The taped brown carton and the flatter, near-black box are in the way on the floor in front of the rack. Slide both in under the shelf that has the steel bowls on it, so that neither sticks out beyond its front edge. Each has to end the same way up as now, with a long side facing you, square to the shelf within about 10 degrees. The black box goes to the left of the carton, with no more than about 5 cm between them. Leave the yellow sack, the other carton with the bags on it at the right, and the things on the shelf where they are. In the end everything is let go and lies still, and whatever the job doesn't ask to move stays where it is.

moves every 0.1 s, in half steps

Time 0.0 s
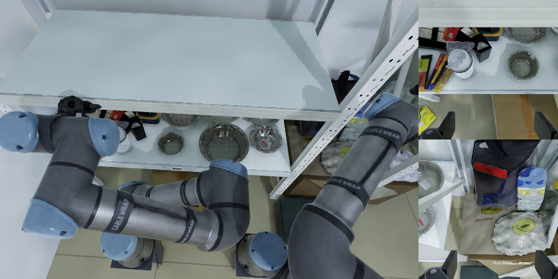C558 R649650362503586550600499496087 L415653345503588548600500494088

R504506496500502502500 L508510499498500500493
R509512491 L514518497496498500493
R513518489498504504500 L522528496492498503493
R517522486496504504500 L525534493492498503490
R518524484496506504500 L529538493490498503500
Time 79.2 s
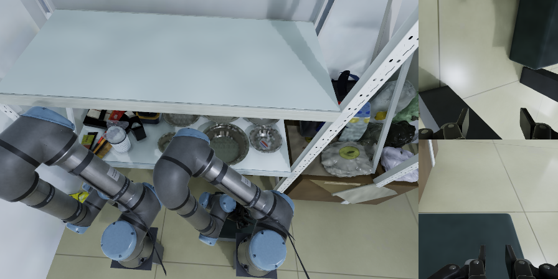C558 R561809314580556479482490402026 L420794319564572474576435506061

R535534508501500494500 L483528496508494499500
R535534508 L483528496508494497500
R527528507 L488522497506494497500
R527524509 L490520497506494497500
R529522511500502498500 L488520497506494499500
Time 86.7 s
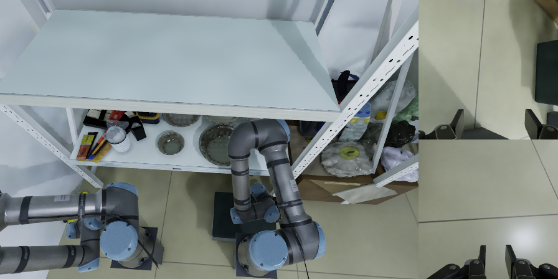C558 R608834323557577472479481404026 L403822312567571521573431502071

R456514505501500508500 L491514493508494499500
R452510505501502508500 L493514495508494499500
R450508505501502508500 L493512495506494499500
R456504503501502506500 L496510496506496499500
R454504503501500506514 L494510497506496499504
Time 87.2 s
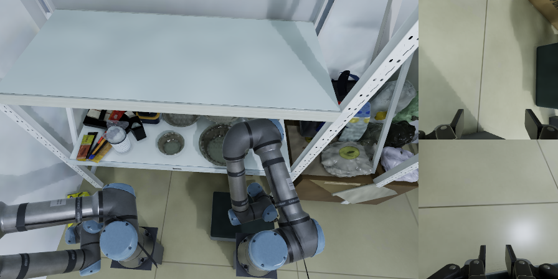C558 R602835324554580473479481404026 L402824311566570526572431502071

R452502503501500506514 L494510497506496499500
R500500500500500500514 L500500500500500500500
R500500500500500500514 L500500500
R508498499
R508498501
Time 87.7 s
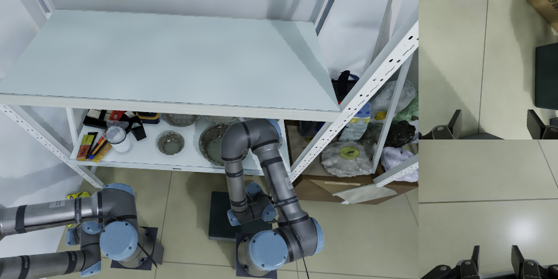C558 R600836324553580473479481404040 L402825311566570527572431501075

R504498502
hold
hold
hold
hold
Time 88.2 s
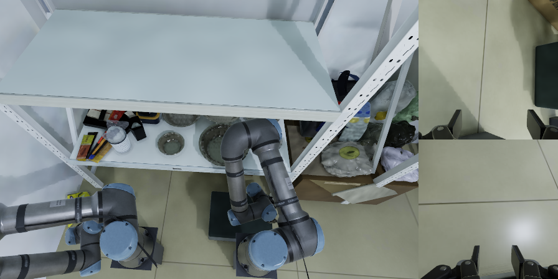C558 R600835324553580472479481404040 L402824311566570526572431502075

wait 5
R490496499 L498504498504498500500
R480490498500502498500 L496508496506496499500
R478490498 L496508496506496499500
R470490497 L498510496506496499500
R464492498498502498500 L498510496506496497500
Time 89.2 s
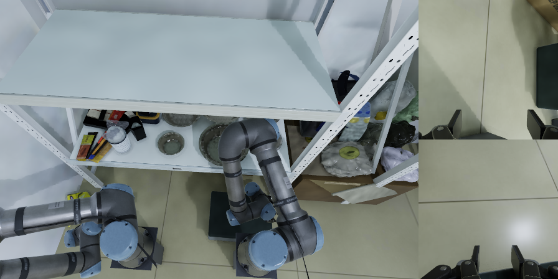C558 R598834324554580472479481404039 L401825310566570528573431501075

R458494498 L498510496506496497500
R462496500 L498508496
R460498500 L500508496
R458498500498500498500 L500508496504496500500
R454500501 L500510496
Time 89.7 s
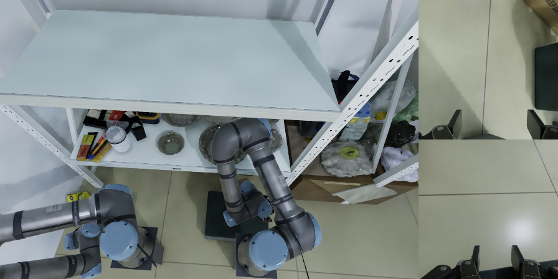C558 R592834324554579471478480404039 L400826309566569531572431501075

R450500501 L500510496506496499500
R460500500 L498508498
R458502502 L498510496
R458502502 L498510496506498497500
R454502503 L498510496506496497500
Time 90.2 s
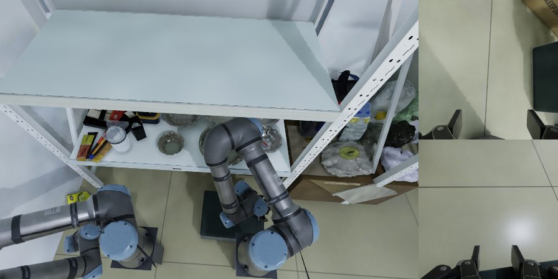C558 R586834324555579471478480404039 L399827308565568534572431500075

R450502503 L498512496506496499500
R452502503 L498512496506496499500
R450502503502500502505 L499512494506496499500
R450502505502500504505 L499512494508496499500
R448502505502500504505 L499512494508494499500
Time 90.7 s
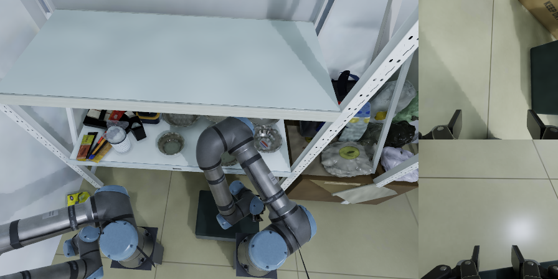C558 R579834325554579471478480404041 L398829307564567537572431500075

R448504503503500506505 L499512494508494499500
R448504503 L499512494508494499500
R448504503 L499512494506496499500
R448504503503500506500 L499512494506496499500
R446504504503500506500 L499512494506496499500
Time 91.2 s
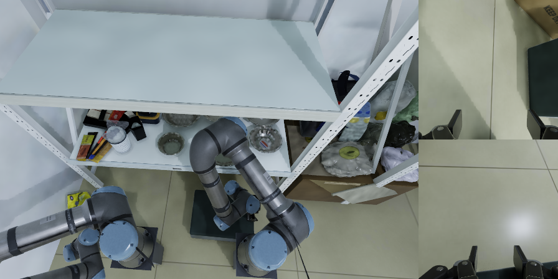C558 R572834325553580472479481404044 L398830306563566541572431499075

R458502504 L500510496506496499500
R456502505503498506507 L500510496506496499506
R456504505503498508507 L500510496506496499506
R452504505503498508507 L502510496506496499506
R450504505503498508507 L501510494506496499506
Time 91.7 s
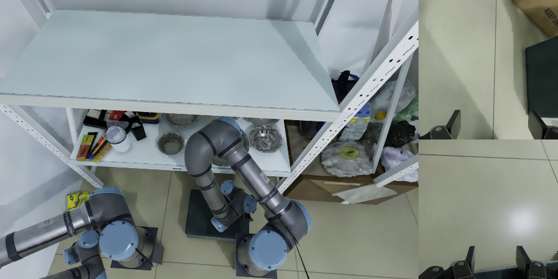C558 R565835326550582474480481404051 L397832305562565544573431499079

R448504503503498508500 L501510494506496499500
R448504503503498510500 L501510494508496499500
R446504504503498510500 L501512494508496501500
R446504506503500510500 L501512494508496501500
R458504504503500508500 L502510496506496499500
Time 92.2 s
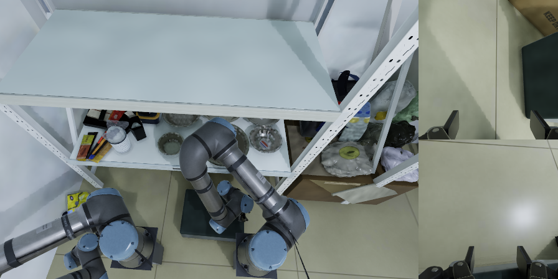C558 R558835327547585475482482403051 L397833304561564548573432498081

R458504502503500508511 L502510496506496499500
R456504503503500510511 L502508496506496499500
R452506503505500510511 L502510496506496499500
R448506501505500512511 L502510496506496499500
R448506501505500512500 L502510496506496501500
